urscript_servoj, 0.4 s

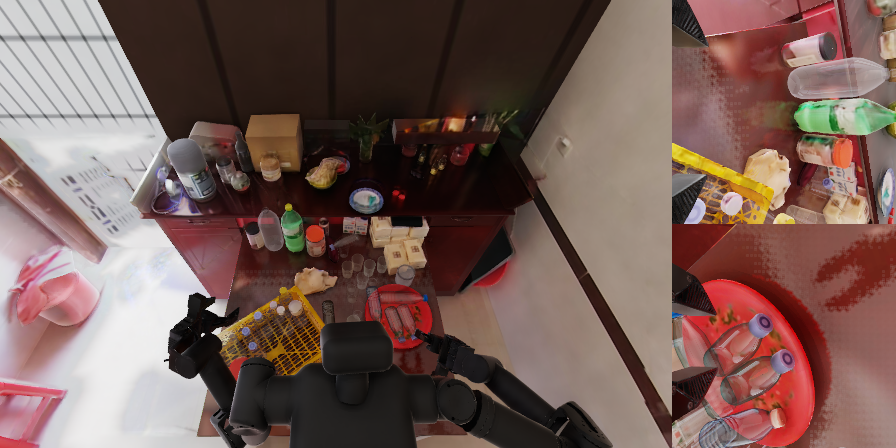R joints 69 -63 -33 -138 82 -17 31, 294 -316 137, 58 16 -80, 19 93 32, 47. L joints 3 9 47 -129 -31 46 -91, 375 446 253, 75 -31 -59, -39 -92 -1, 103. Camera -125 36 1368, 62 0 -78, 0 -100 0
servoj([1.2001, -1.0968, -0.5701, -2.4074, 1.4286, -0.2881, 0.5417]) # right
rq_move(139) # right
servoj([0.0608, 0.1507, 0.8249, -2.2437, -0.5350, 0.8051, -1.5962]) # left
rq_move(0) # left

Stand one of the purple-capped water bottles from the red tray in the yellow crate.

servoj([1.2527, -1.3120, -0.5656, -2.3865, 1.7684, -0.4240, 0.4915]) # right
rq_move(145) # right
